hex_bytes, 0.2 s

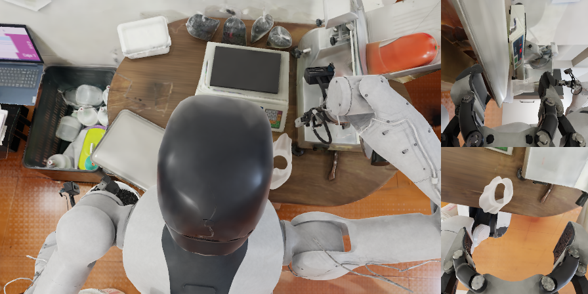R 278 843 336, -2 99 17, 99 0 11, 120. L -365 1145 233, 53 3 85, 4 -100 1, 73. Camera 1198, 1 95 30, 100 -1 0

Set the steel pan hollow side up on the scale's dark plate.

8008008008008008000008096E17F57C18507BF671
